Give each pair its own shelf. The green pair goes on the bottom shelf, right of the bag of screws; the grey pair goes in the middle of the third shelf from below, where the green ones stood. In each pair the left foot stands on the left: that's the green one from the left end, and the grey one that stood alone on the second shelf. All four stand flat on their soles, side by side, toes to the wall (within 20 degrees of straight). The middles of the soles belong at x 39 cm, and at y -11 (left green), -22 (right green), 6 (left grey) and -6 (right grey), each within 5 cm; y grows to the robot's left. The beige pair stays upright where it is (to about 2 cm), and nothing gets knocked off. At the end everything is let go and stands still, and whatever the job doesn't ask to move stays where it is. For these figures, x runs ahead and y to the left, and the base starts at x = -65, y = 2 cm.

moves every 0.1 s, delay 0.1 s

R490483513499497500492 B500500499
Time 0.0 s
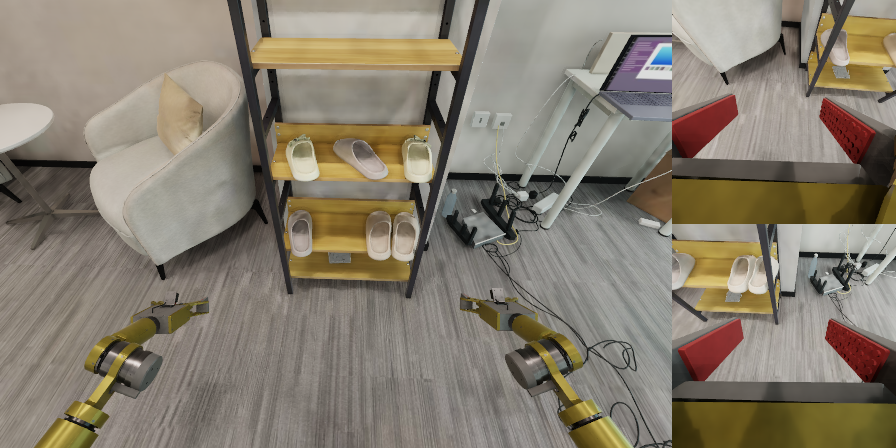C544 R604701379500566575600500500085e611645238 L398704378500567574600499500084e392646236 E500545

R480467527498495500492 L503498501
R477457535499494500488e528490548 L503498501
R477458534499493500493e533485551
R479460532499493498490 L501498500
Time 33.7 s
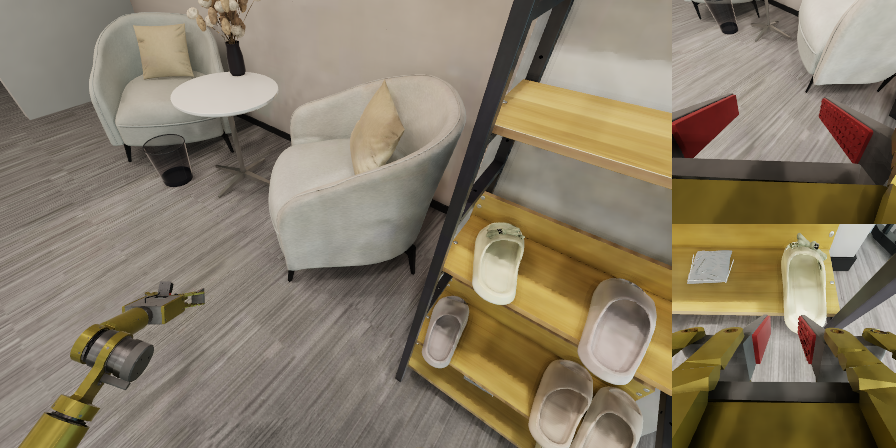C544 R640774284542575552578500437032e627640215 L398693378501567574600499500083e390645238 E500545

R486489480500501500505
R495499492
R498501498
R499500498
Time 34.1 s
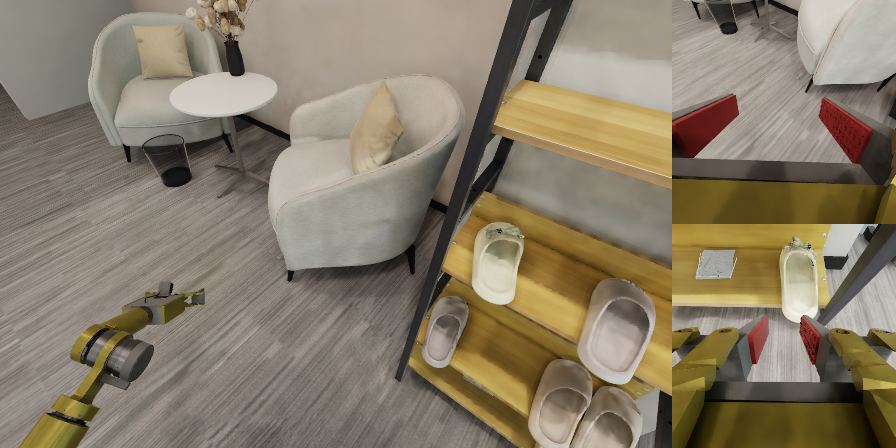C544 R636770278542575551578500437036e626638207 L398693378501567574600499500083e390645237 E500545

hold
R493498508501499500500e498501503
R479491534503498499500e489507511
R462480564506496497500e479513522
R448468589508495496500e470516532
R441456600509495495500e464516538
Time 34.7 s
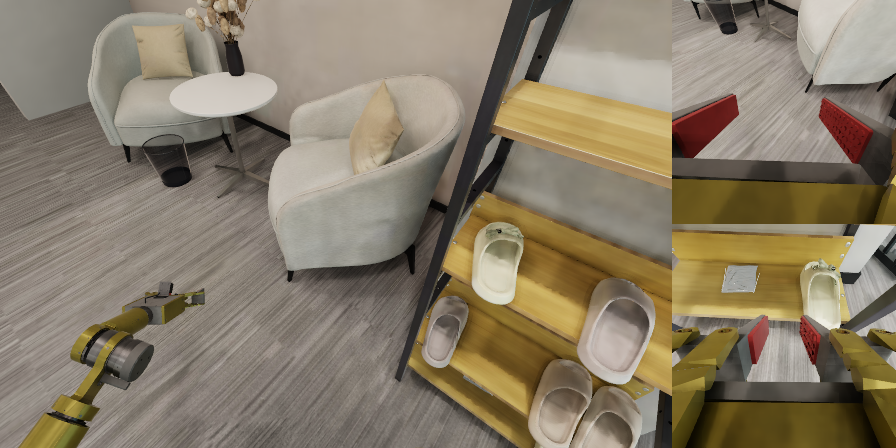C544 R625764296543570557581499441036e620641214 L398693378501567574600499500083e390645237 E500545

R437443606510495495500e461513543
R440438597509495496500e463508543
R447438584508496496500e466504540
R459448563506498496500e472501533
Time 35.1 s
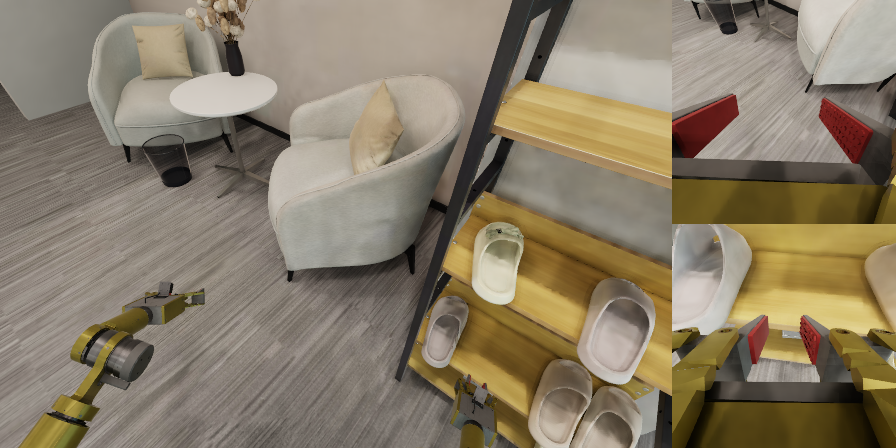C544 R600740338543558569585500448036e606646230 L398693378501567574600499500083e390645237 E500545

R475466538503499498500e483500521
R490486514e494499507
R498497502
hold
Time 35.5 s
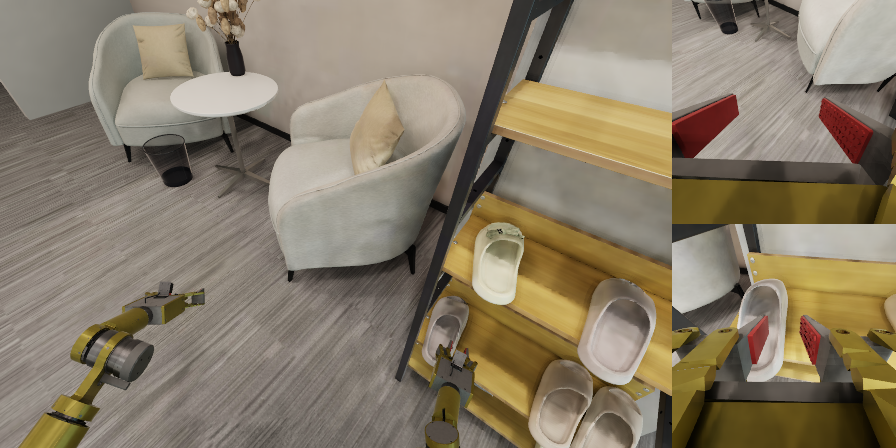C544 R591727352543554572586500449036e599647238 L398693378501567574600499500083e390645237 E500545

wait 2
R502502505498500502500
R504504510495500504500
R505503513494500504500
R505503513494501504500
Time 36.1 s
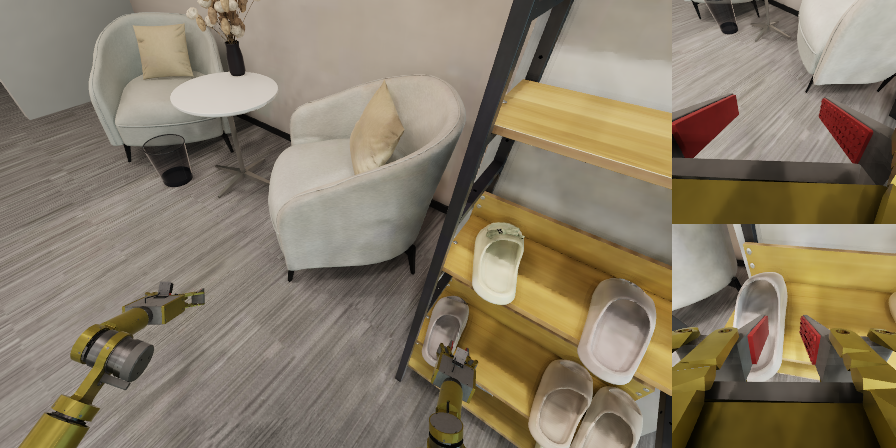C544 R592730354541559569586499449036e599647239 L398693378501567574600499500083e390645237 E500545

R504502511495501504500
R504501511495500503500e509499514
R504503512494500504500e510498518
R505502514494500504500
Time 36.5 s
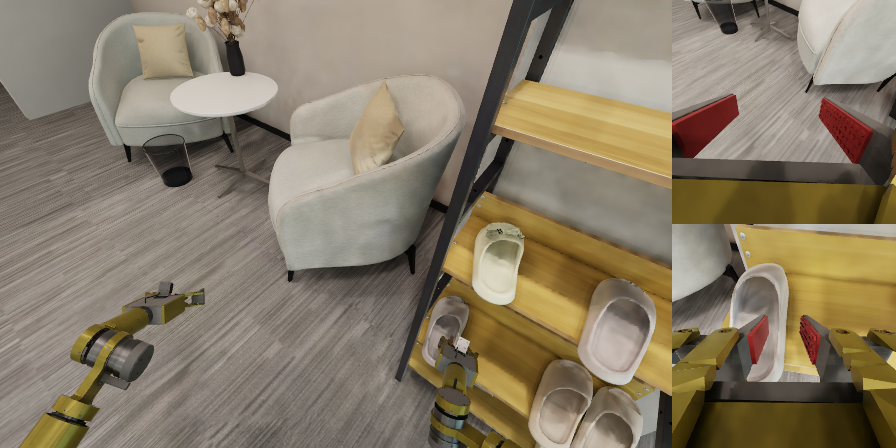C544 R594731358538568563586499449036e601646244 L398693378501567574600499500083e390645237 E500545

R505502514494500504500
R504502511496500503500
R505504509
R505508508
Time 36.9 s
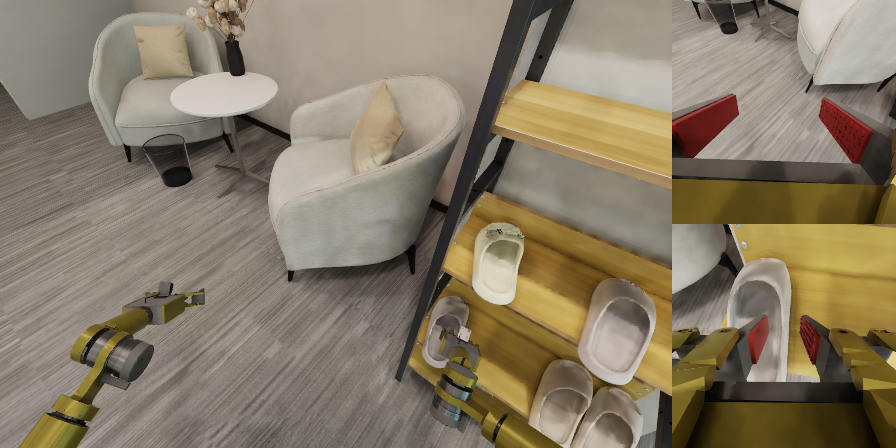C544 R596733363535574558586500449036e602645250 L398693378501567574600499500083e390645237 E500545

R505509508
R505509508e506497515
R505510509e506496516
R505507508
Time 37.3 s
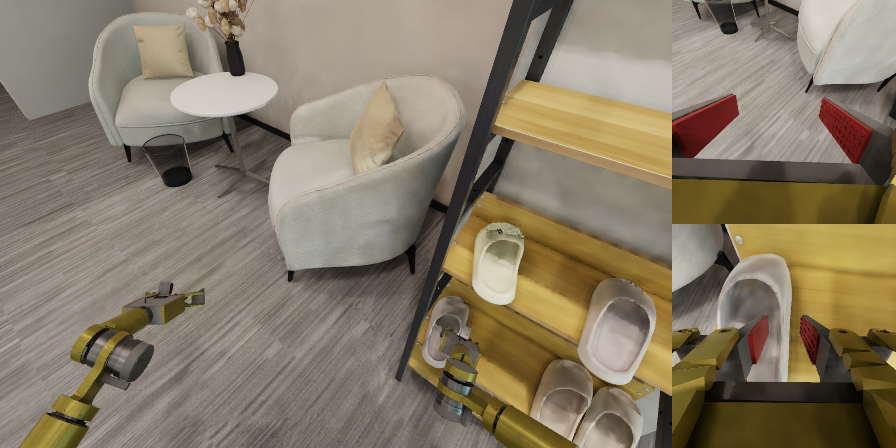C544 R598737367535574558586500448036e603644255 L398693378501567574600499500083e390645238 E500545

R504506506
R503505505
R502504504
R501501502500500500463
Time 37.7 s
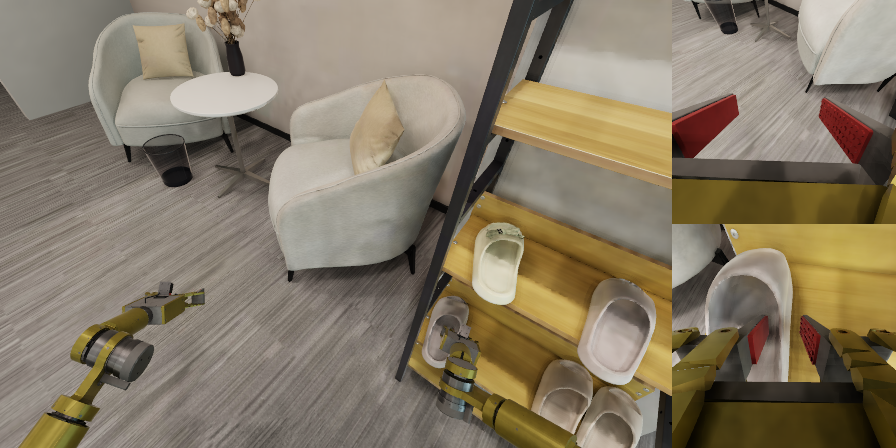C544 R600740369535574558586500449036e604644258 L398693378501567574600499500083e390645238 E500545

R500500501500500500463
R500500500500500500475
R500500500500500500493
hold
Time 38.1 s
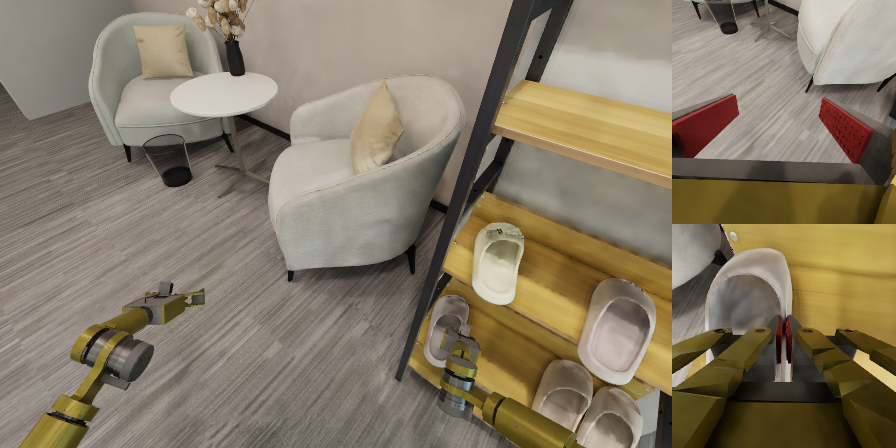C544 R600740370535574558586499449003e604643258 L398693378501567574600499500083e390645237 E500545

hold
hold
R509485488
R519471478
R505473469500502500497
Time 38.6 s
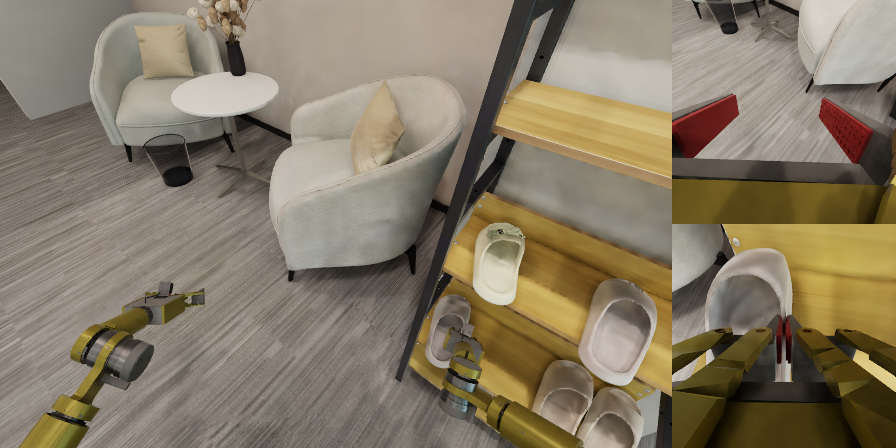C544 R602736367535574558586500449003e605644254 L398693378501567574600499500083e390645238 E500545

R485477466500504500497
R476477465500504501497
R477478466500503501497
R477477465500503500497
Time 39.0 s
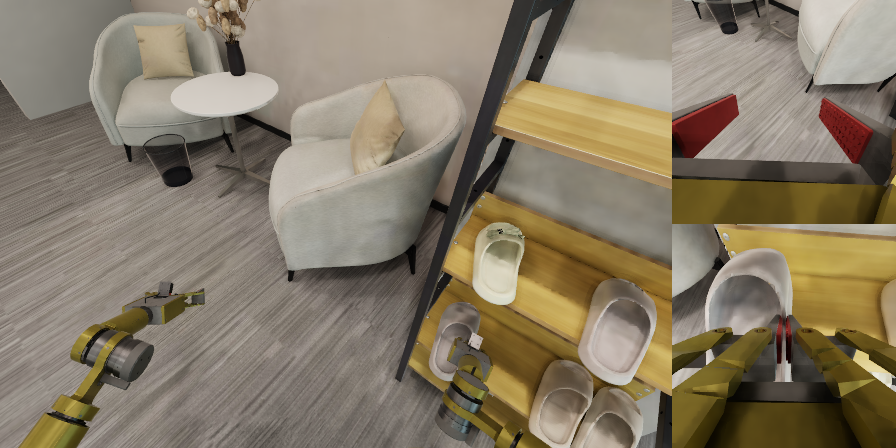C544 R598725353538574556583500444003e605646241 L398693378501567574600499500083e390645237 E500545

R477477465500504500497
R476477465500504501497e489500483
R477477466499504501497e492499486
R478476467500503500497
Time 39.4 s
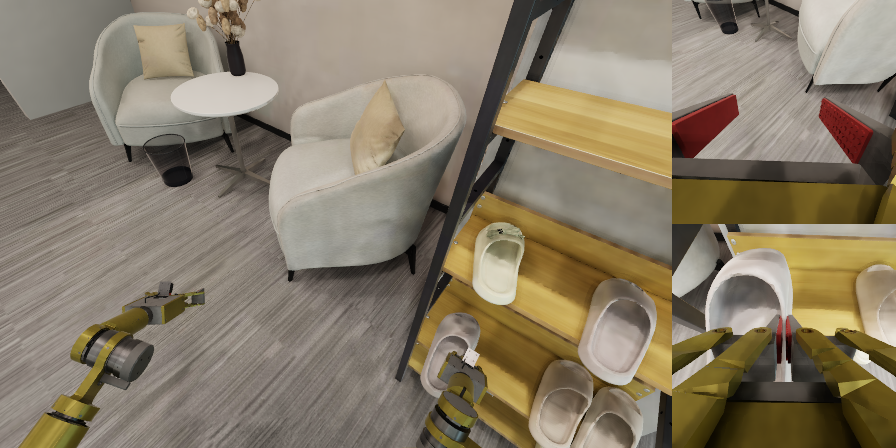C544 R588715337541574553579500439003e599647231 L398693378501567574600499500083e390645237 E500545

R478477467500503500497
R486487479
R495497495
hold
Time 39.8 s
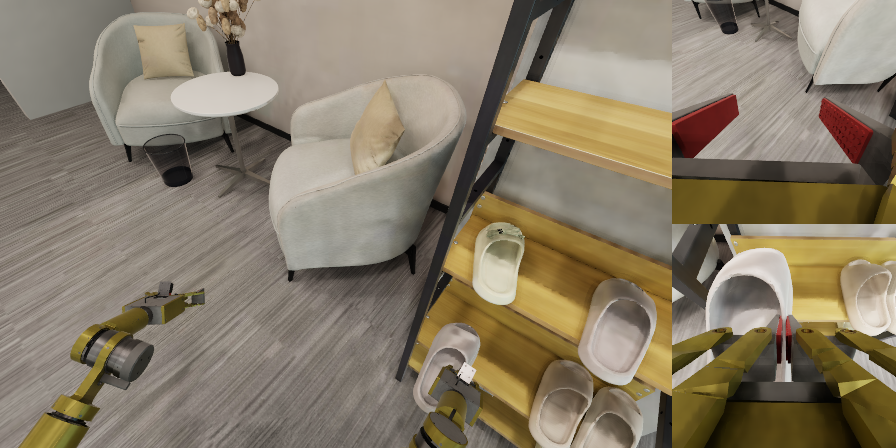C544 R581708327543574552577500436003e594646225 L398693378501567574600499500083e390645237 E500545

hold
B497503495
B493507490
B490510487
B488513484
B487514483
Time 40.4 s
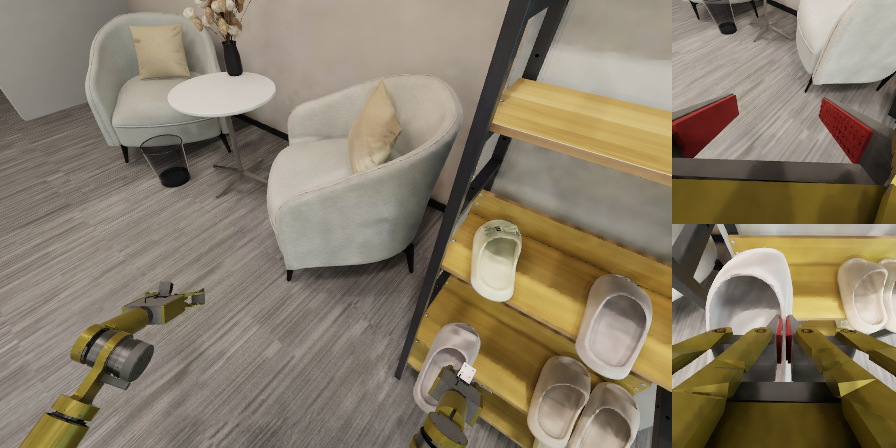C544 R581708327543574552577500436003e594646226 L398693378501567574600499500083e390645237 E500545

B487514483
B487514483
B487514483
B487514482
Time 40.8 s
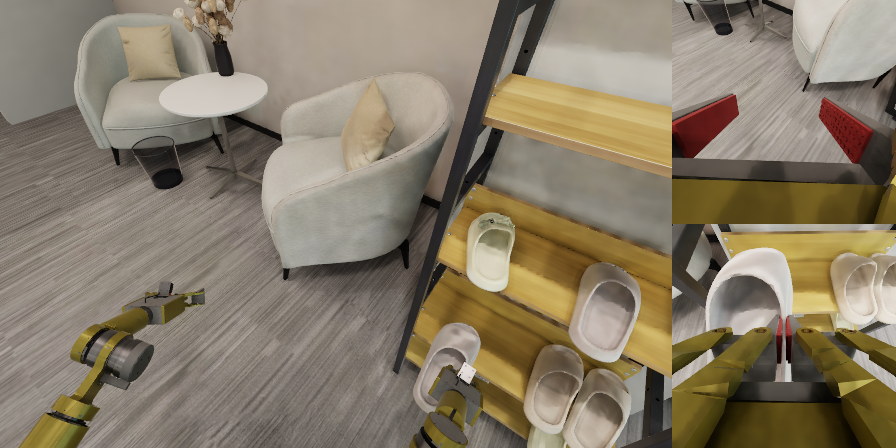C544 R581708327543574552577500436003e594646226 L398693378501567574600499500083e390645237 E500545

B487514482
B487514482
B488514482
B488514482
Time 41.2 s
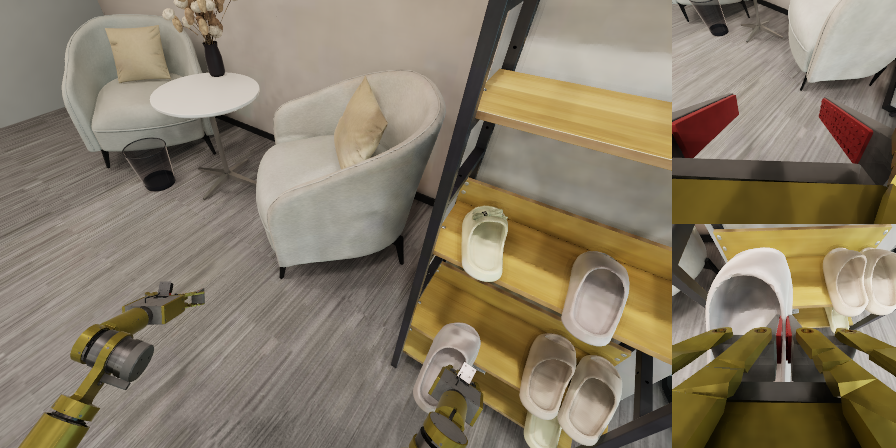C544 R581708327543574552577500436003e594646226 L398693378501567574600499500083e390645238 E500545

B488514482
B487514482
B487514482
B487514482
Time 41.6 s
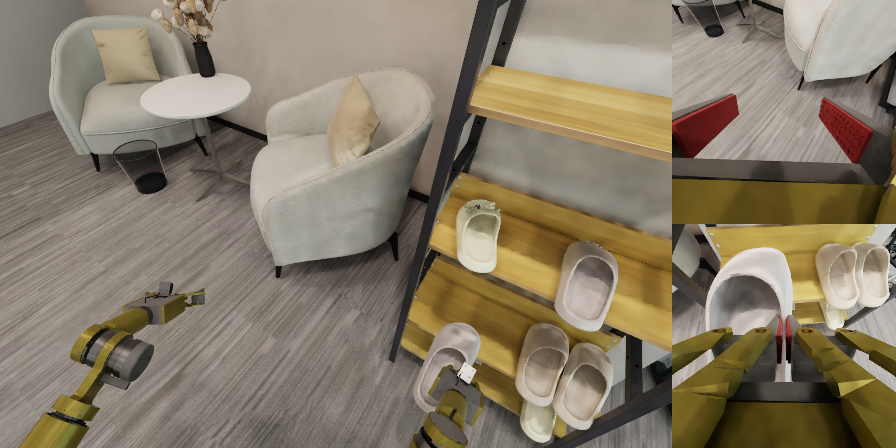C544 R581708327543574552577500436003e594646226 L398693378501567574600499500083e390645237 E500545

B487514482
B487514482
B487514482
B487514483
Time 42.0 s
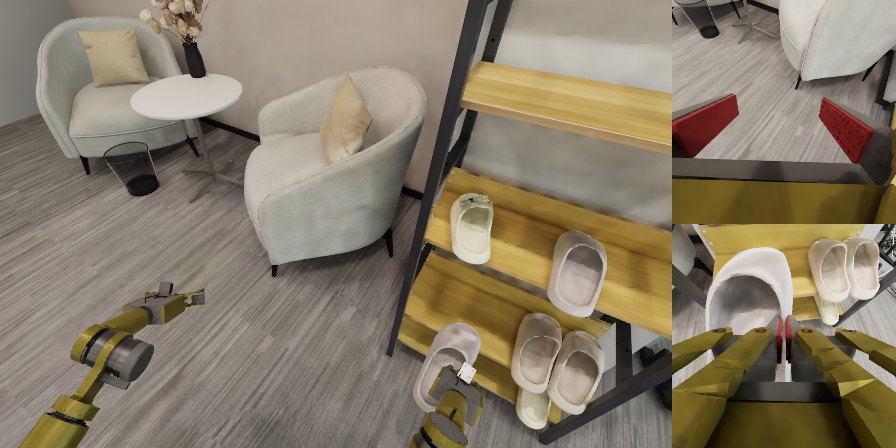C544 R581708327543574552577500436003e594646226 L398693378501567574600499500083e390645237 E500545

B487514483
B487514483
B487514482
B487514482
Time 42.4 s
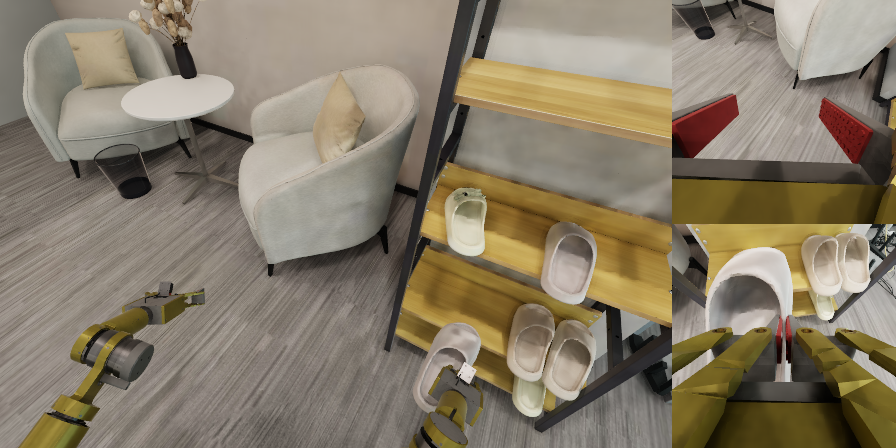C544 R581708327543574552577500436003e594646226 L398693378501567574600499500083e390645237 E500545

B487514482
B487514482
B487514482
B487514482
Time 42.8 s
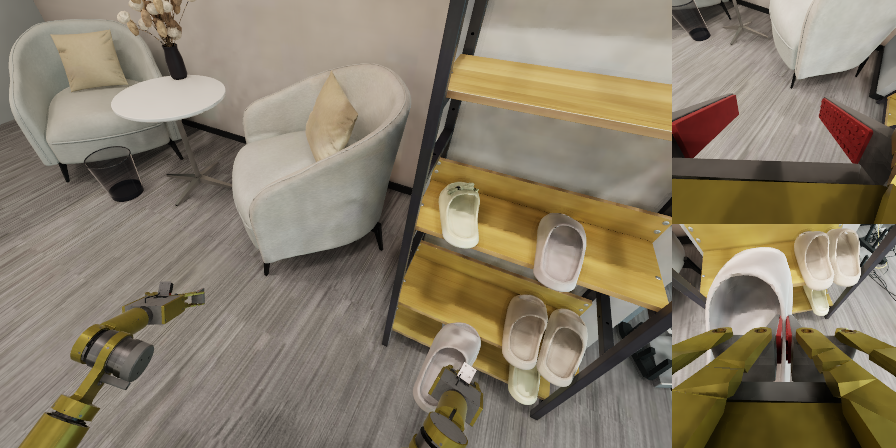C544 R581708327543574552577500436003e594646226 L398693378501567574600499500083e390645237 E500545

B487514482
B487514482
B488514482
B487514482
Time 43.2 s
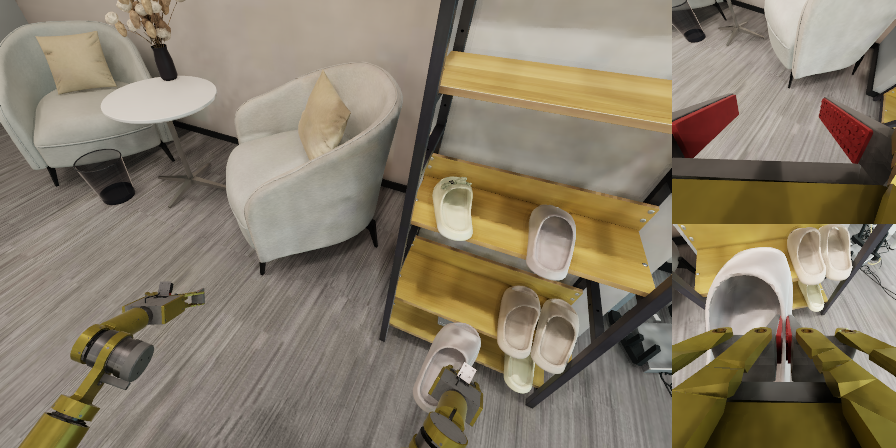C544 R581708327543574552577500436003e594646226 L398693378501567574600499500083e390645237 E500545

B487514482
B487514483
B487514482
B487514482
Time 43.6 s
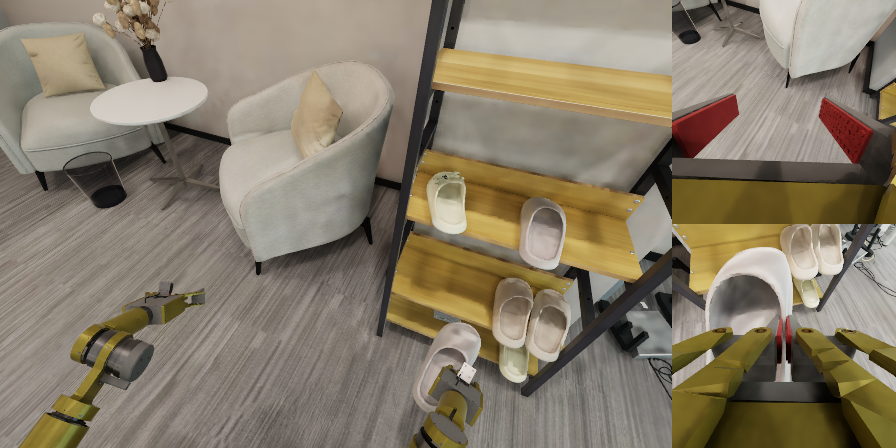C544 R581708327543574552577500436003e594646226 L398693378501567574600499500083e390645238 E500545

B491510487
B494507492
hold
hold
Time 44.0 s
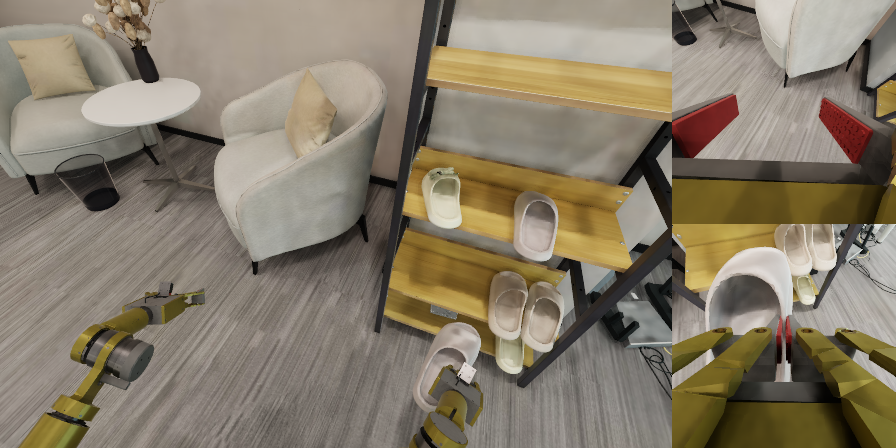C544 R581708327543574552577500436003e594646226 L398693378501567574600499500083e390645237 E500545

hold
hold
hold
R504482511505498497497
R508464521509495494497
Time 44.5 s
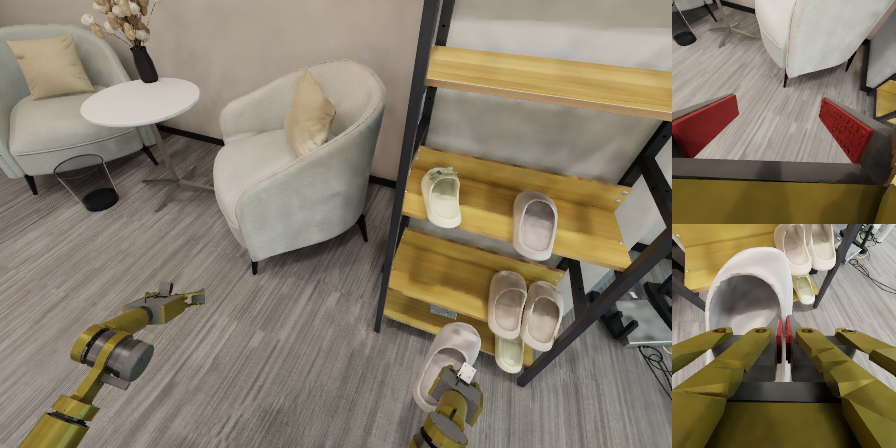C544 R582706328543573553577500437003e595646226 L398693378501567574600499500083e390645237 E500545

R509458525511493494497
R509459525511494494497
R510459524510494493497
R509458525511494493497
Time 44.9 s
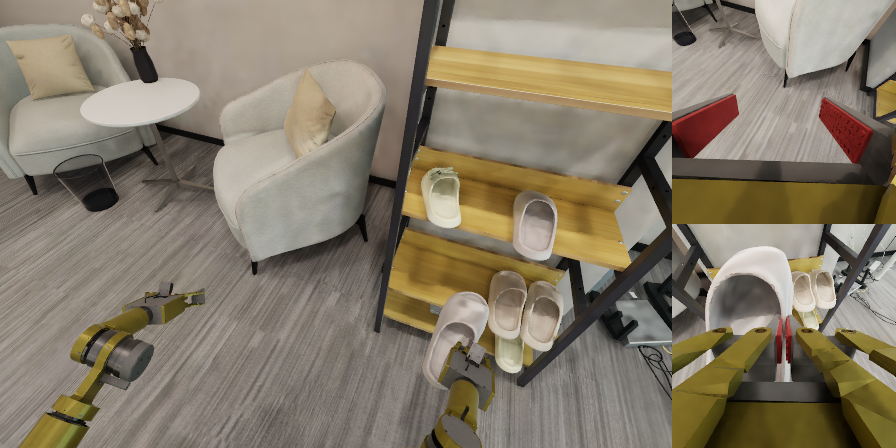C544 R586689338544559567583502444003e601647228 L398693378501567574600499500083e390645237 E500545

R509459525511494494497e512499500
R510459525511494494497e511499498
R511459524510494494497
R510458524510494493497
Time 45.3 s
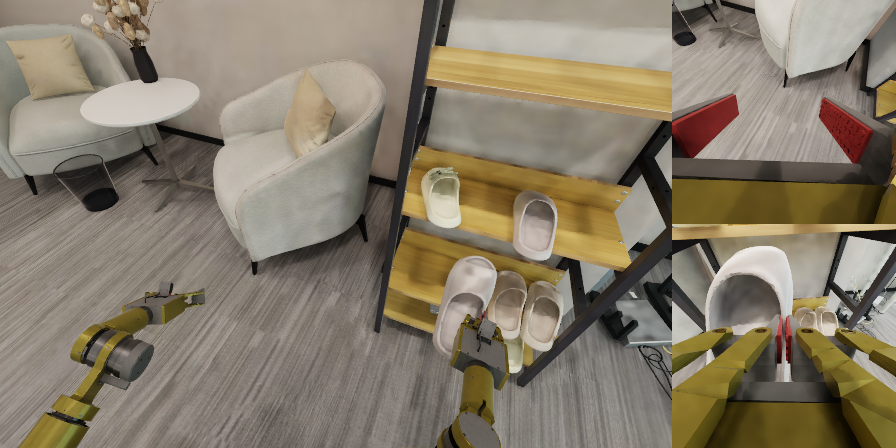C544 R589671349542543580588502453003e607647229 L398693378501567574600499500083e390645237 E500545

R509457525511494493497
R509459524511494493497e519497505
R515464532502496498497e504499515
R520472538492499503497
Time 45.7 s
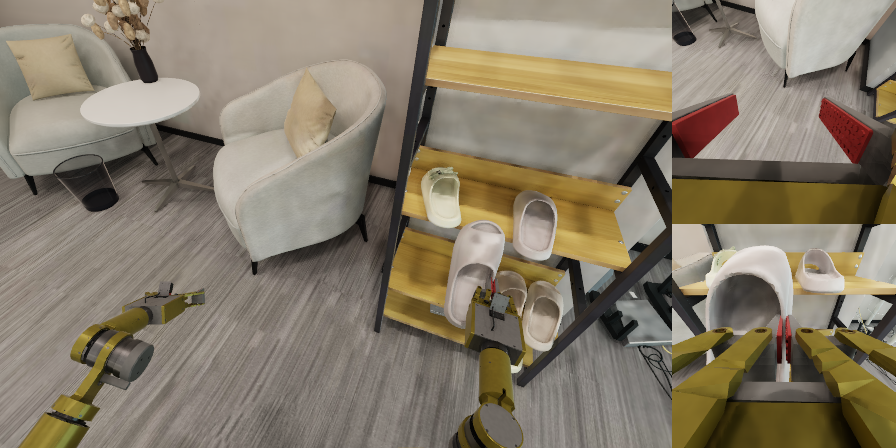C544 R593654361538529588592499461003e614646235 L398693378501567574600499500083e390645237 E500545

R520469541491501506497
R519469542491501506498
R518471541491500505498
R518471541491500505498
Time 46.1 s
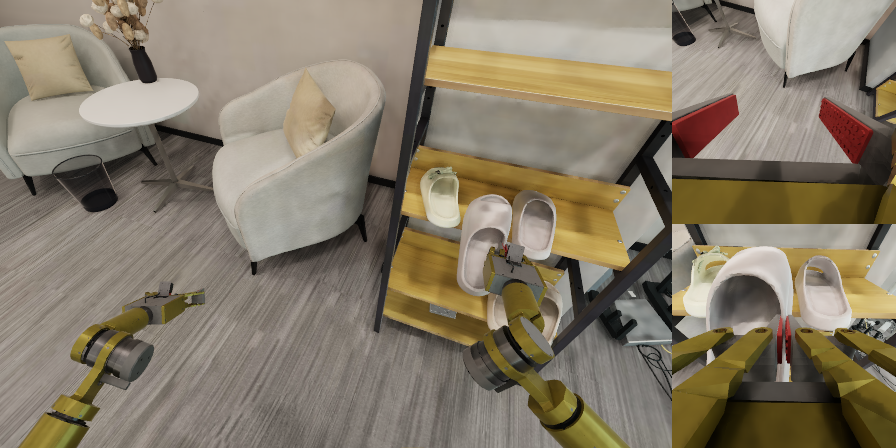C544 R602643377535544583592498461002e610644254 L398693378501567574600499500083e390645237 E500545

R519468542491501505498
R520467542491501505498
R513482530493500504498
R507497517496500503498
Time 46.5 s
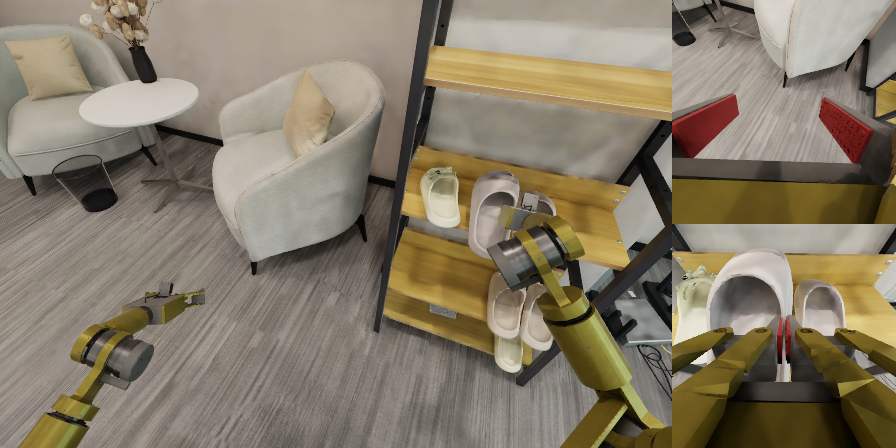C544 R610632394532557575592499461002e607634279 L398693378501567574600499500083e390645238 E500545

R505507511495500502498
R505507510495501502498
R505507510495501502498
R503503506
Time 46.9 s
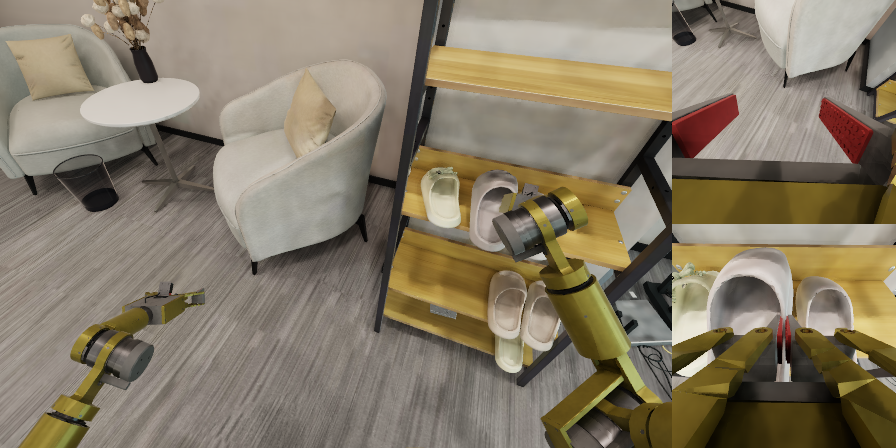C544 R612634399531564570592499461002e607629286 L398693378501567574600499500083e390645238 E500545

R503502507498500501498
R504507509496500502498
R505507511495500502498
R505506511495500502498
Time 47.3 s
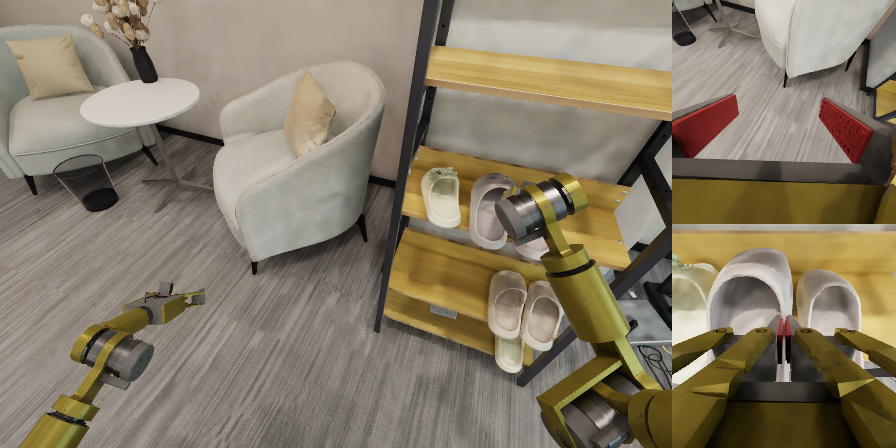C544 R614637402529569566592499461002e607626290 L398693378501567574600499500083e390645238 E500545

R505506511495500502498
R503503506
R503504505499499501498
R503508508500498501498
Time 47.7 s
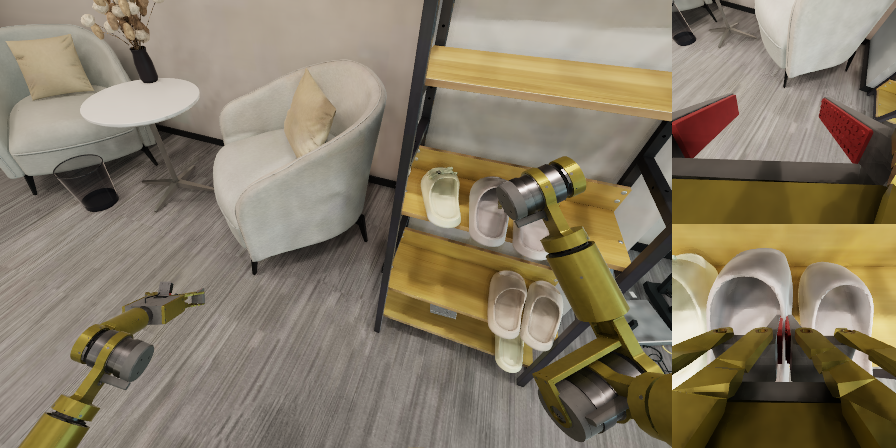C544 R615640406527573562592499461002e607622294 L398693378501567574600499500083e390645238 E500545

R504510509499498500498
R503507505
R503504504500499500498
R502505506500498500498
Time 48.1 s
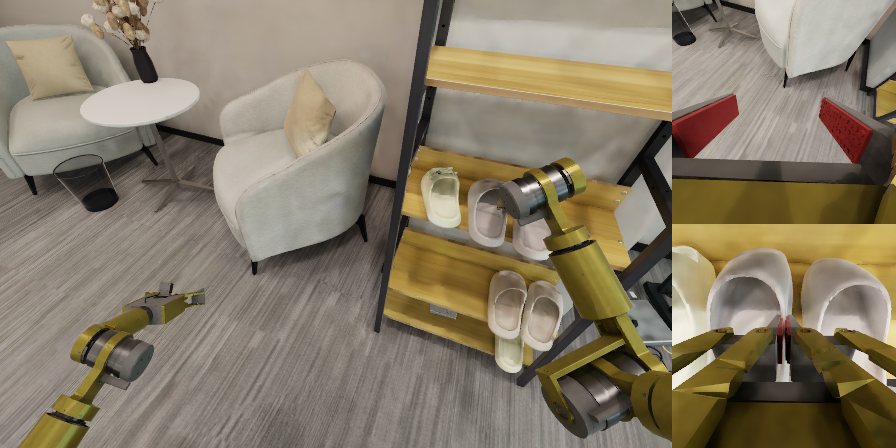C544 R616643409525574562593499464002e609622294 L398693378501567574600499500083e390645238 E500545

R502505505
R502504503
R501502501500499500528
R501500500500499500528
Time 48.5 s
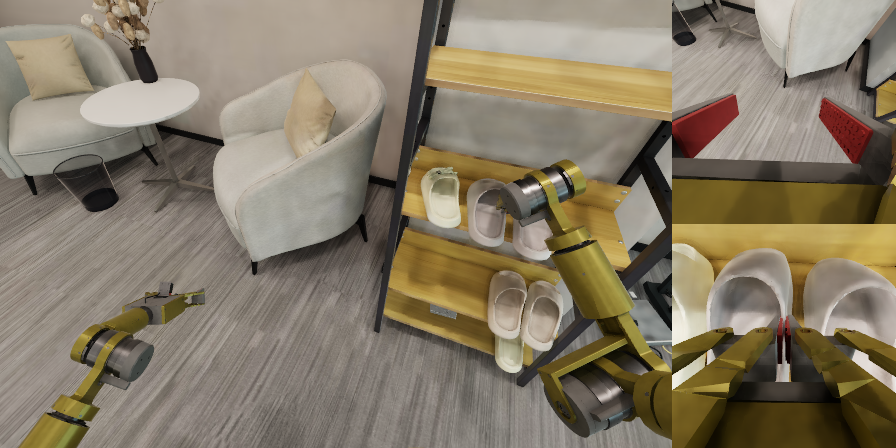C544 R617645411524574563594499465004e610622294 L398693378501567574600499500083e390645238 E500545

R501500500500500500523
R500500500500500500506
hold
hold
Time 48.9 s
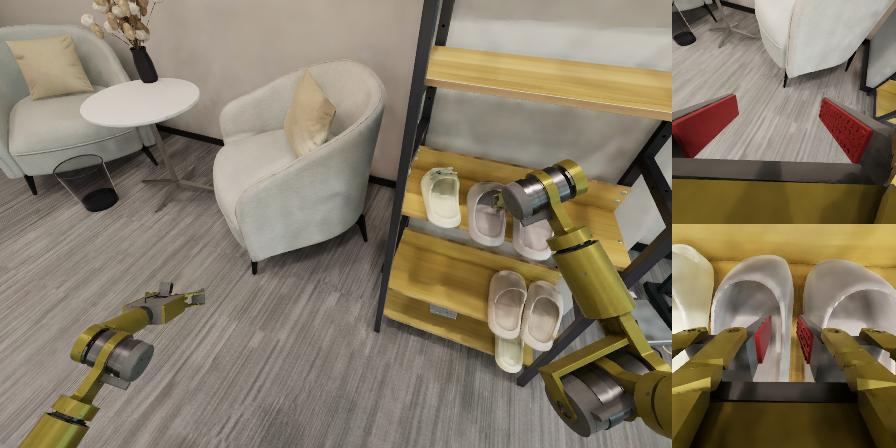C544 R617645411524574563594499466029e610622294 L398693378501567574600499500083e390645238 E500545

hold
R496485491500500500505
R492471482500500500505
R490466481500500500508
R490465480500500500506
R493479489
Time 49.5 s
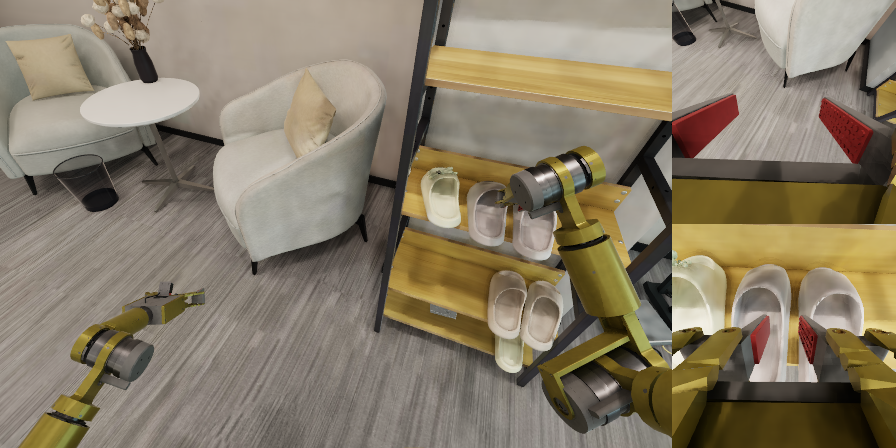C544 R614634403524575562594499465034e609620296 L398693378501567574600499500083e390645238 E500545

R497494498
hold
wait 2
R483499511500496500500e501494505
R448500532500487501500e502481517
